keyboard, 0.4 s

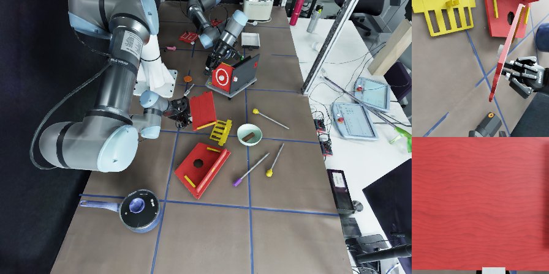R -79 914 746, 51 81 30, 13 27 -95, 25. L 14 765 945, -52 72 -46, -40 -68 -61, 28. Camera 1024, 1 82 57, 100 -1 0

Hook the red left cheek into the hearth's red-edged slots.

R> d12 r3 w12 k3 q15 l5 x25 L> x1
